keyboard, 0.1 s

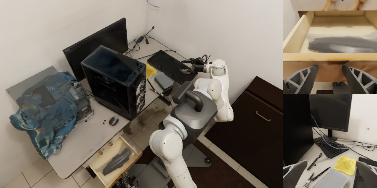R 304 935 872, -93 23 29, 30 0 95, 82. L -141 1332 174, -59 56 58, 71 0 71, 40. Camera 1194, 1 83 56, 100 -1 0

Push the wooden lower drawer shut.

L> a4 f1 w5 x1
